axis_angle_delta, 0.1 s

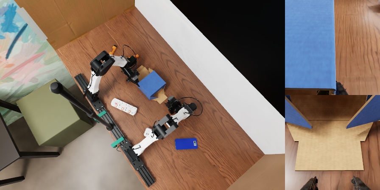R 437 -99 33, -6 85 -52, 100 9 4, 30. L 333 130 74, 8 -94 -34, -100 -8 -1, 2. Camera 56 -272 1349, 19 24 -95, 81 -59 1

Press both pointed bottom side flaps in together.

right position: -0.6 0.3 -2.1; rotation: 0.15 0.97 -0.18 2.5; gripper: 3.0
left position: -0.5 -0.4 -0.3; rotation: 0.27 0.66 -0.70 1.2; gripper: 0.0
